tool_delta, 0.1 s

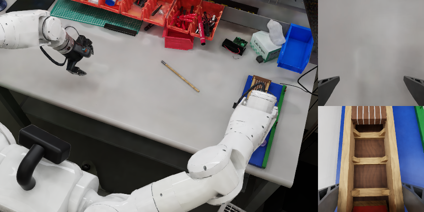R 350 1136 635, 19 87 46, 93 0 -38, 66. L -290 1094 849, 31 93 20, -30 30 -91, 81. Camera 1181, 0 86 51, 100 0 0

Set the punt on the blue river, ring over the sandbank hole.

R503500498500501500459 L500500500500500500499
